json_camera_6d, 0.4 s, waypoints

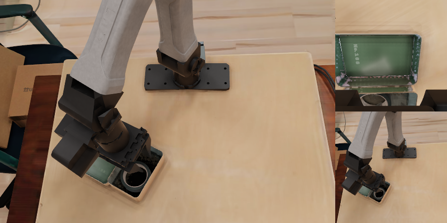R -49 104 749, 13 40 91, 48 -83 30, 31. Camera 745, -9 -43 -90
{"arm": {"position": [-0.049, 0.104, 0.749], "rotation": [-0.869, -0.394, 0.298, 0.477, -0.826, 0.300], "gripper": 0.031}}

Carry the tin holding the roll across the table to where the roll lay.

{"arm": {"position": [-0.050, 0.077, 0.719], "rotation": [-0.871, -0.399, 0.286, 0.480, -0.814, 0.327], "gripper": 0.031}}
